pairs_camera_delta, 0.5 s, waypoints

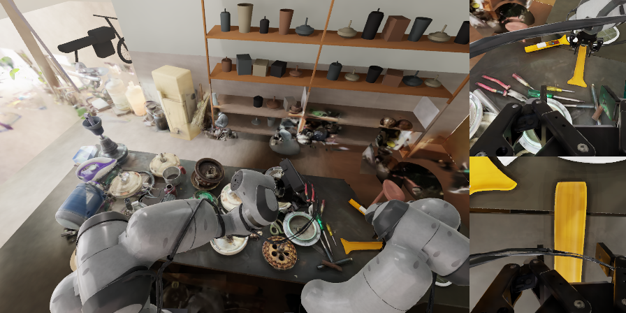R 720 440 1080, -1 71 70, 0 70 -71, 62. L 277 162 844, 80 26 54, 24 69 -69, 61. Camera 1111, 0 -71 -71

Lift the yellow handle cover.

R: position x=+1 y=+10 z=+11 rotation rx=+0.1 ry=+0.2 rz=+0.0 grip=-1 | L: position x=+0 y=+0 z=+0 grip=-1
